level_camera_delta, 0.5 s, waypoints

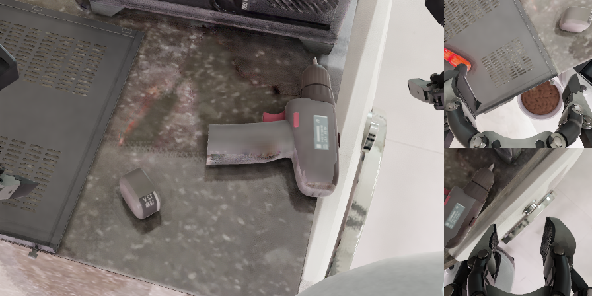R 298 609 444, -31 73 61, 88 -2 48, 56. L -194 593 321, 34 80 50, 73 11 -68, 109. Camera 734, 6 87 48, 100 -7 0

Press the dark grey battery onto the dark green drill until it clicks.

R453526458486484493457 L565528504483532519491
